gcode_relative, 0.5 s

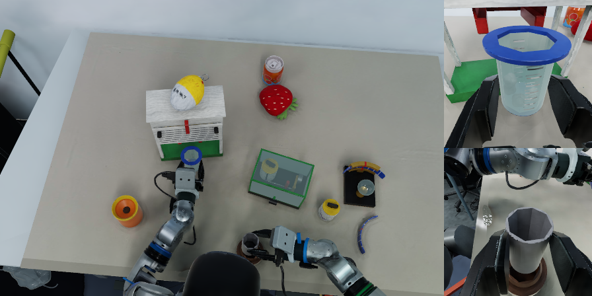R 175 -55 108, 14 92 -36, 99 -15 1, 39. L 393 120 69, 98 -2 -19, -2 -100 1, 44. Camera -34 12 1058, 44 3 -90, 7 -100 1

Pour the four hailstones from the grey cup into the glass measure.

T1 G91 G1 X-0.2 Y0.1 Z-0.3 A0.0 B0.0 C0.0 S29.2
T2 G91 G1 X-0.3 Y-0.2 Z-0.2 A0.0 B0.1 C-0.1 S33.0
